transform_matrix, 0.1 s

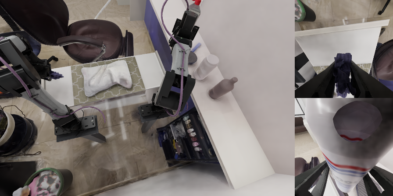R 331 -441 328, 76 -58 -29, -61 -79 0, 67. L 298 340 87, -1 -1 -100, 100 -5 -1, 30. Camera -209 -23 780, 35 -21 -91, -25 -96 13
right matrix: 0.229 -0.610 0.759 0.331 -0.173 -0.793 -0.585 -0.441 0.958 0.003 -0.287 0.328; gripper: 0.067
left matrix: 0.047 0.999 -0.014 0.298 0.999 -0.047 -0.009 0.340 -0.009 -0.014 -1.000 0.087; gripper: 0.030

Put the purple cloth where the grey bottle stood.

right gripper: 0.026
left matrix: 0.055 0.998 -0.006 0.299 0.998 -0.055 -0.006 0.339 -0.006 -0.006 -1.000 0.089; gripper: 0.000
